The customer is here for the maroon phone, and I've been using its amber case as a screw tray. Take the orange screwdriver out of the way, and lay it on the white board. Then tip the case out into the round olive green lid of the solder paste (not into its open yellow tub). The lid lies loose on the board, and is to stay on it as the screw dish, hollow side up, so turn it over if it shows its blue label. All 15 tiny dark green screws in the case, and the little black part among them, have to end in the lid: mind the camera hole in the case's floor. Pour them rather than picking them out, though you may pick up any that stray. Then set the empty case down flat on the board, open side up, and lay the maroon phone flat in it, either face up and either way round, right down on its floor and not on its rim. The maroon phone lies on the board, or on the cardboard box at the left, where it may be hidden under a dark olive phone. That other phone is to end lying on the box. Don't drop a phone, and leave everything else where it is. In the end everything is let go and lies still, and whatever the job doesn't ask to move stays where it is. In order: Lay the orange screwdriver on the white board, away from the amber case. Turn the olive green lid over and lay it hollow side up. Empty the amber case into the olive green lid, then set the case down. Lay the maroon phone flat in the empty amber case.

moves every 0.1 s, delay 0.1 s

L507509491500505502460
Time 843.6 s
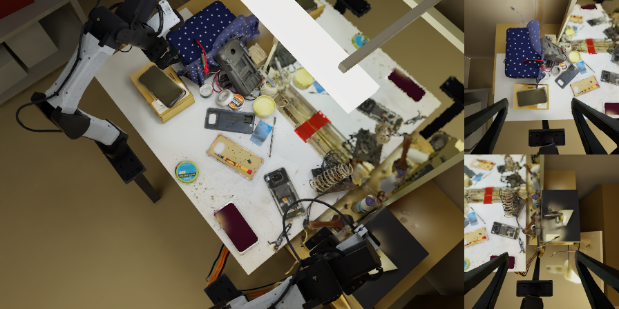C573 R567757267537588530563499423098 L459754405541586531561499421098

L513518482500510505460
L519524475500514506460
L519522473502514506468
L516519475503513505481
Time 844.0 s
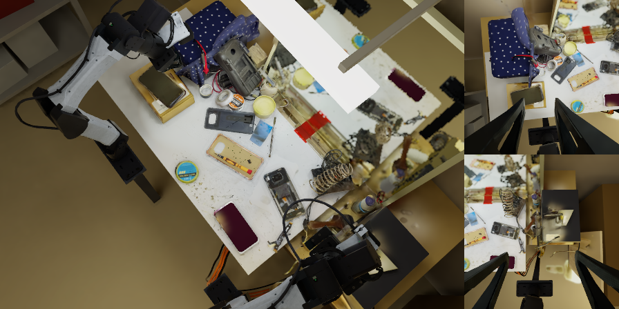C573 R567757267537588530563499423098 L464762399538589523552500414040

L516519476503513505500
L517520476503513506500
L517520476502513506500
L517522477502513506500
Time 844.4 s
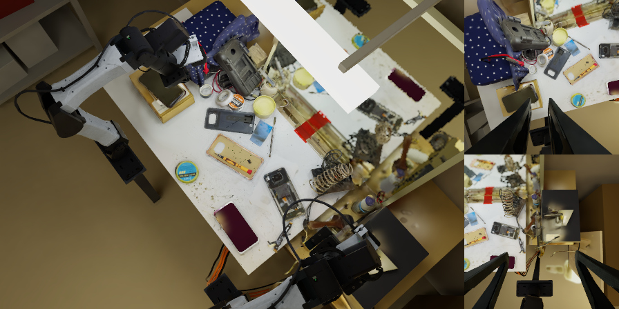C573 R567757267537588530563499423098 L470770389535592517536504407028

L519525477501514506500
L519526477501514507500
L519526477501514507500
L520526476501514507500
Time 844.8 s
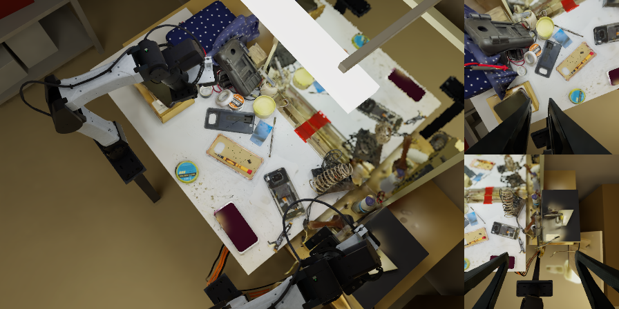C573 R567757267537588530563499423098 L476778381531594512521506402028

L519526477501514507500
L519527476501515507500
L520527475501515507500
L519526475501515507500
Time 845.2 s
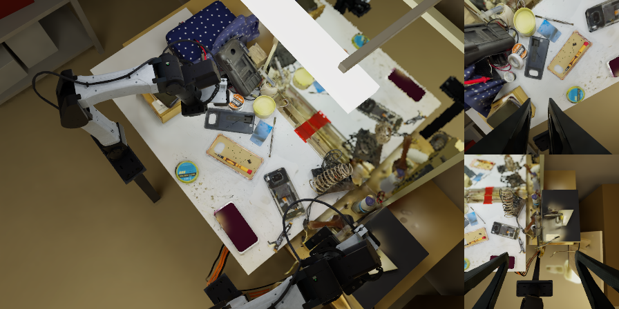C573 R567757267537588530563499423098 L482787372524597507505506400028

L519527475501515507500
L520527475501515507500
L519526476501515507500
L520526475501516507500
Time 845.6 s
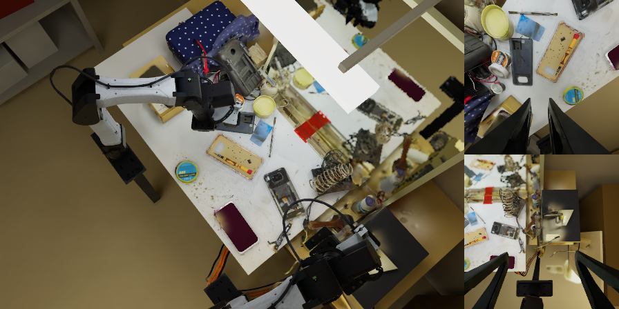C573 R567757267537588530563499423098 L488796363516599504488506401028

L523524475500516505500
L525520475500516504500
L528516475500516502500
L529513475500515501500
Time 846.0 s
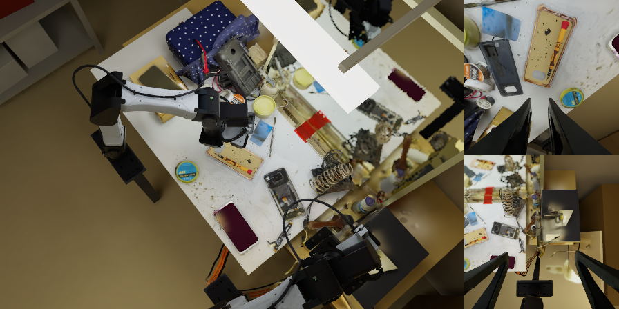C573 R567757267537588530563499423098 L492808355505600502472503404028

L527511478499513500500
L524509481499511500500
L519502487499508498500
L519500488499507498500
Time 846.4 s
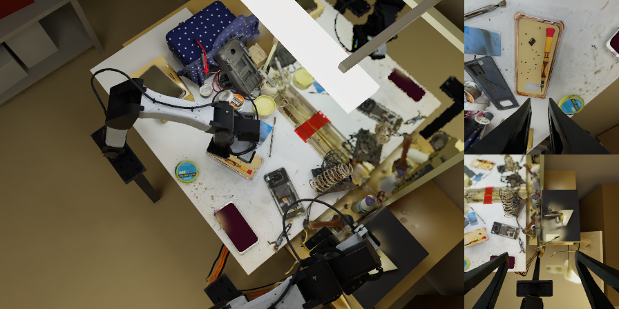C573 R567757267537588530563499423098 L496814350500600502460502408028

L518500488499507498500
L518501488499506498500
L514502488499506499500
L514500489499505498500
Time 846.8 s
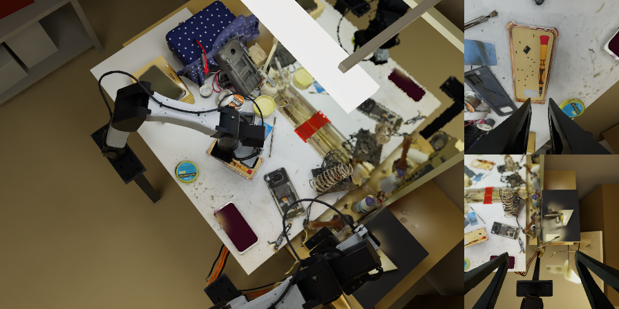C573 R567757267537588530563499423098 L499816347498600502456501410028

L515500489498505498500
L515500490498505499500
L515500490498505499500
L512499490498504498500
